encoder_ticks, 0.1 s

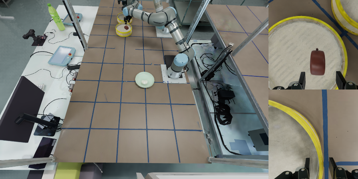R joints 48 -58 90 -123 -89 -43, 578 -709 56, 0 0 -100, 1 -100 0, 36. L joints -136 -145 -44 -68 92 -5, 528 -357 123, 17 -14 -97, -65 -76 0, 55. Camera 458 1132 1012, -3 -48 -88, -100 -1 4
2595,1392,3072,653,1036,1564,36,500,396,1548,1272,3093,1986,55

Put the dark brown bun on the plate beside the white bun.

2595,1392,3072,653,1036,1564,36,502,390,1542,1284,3091,1994,55
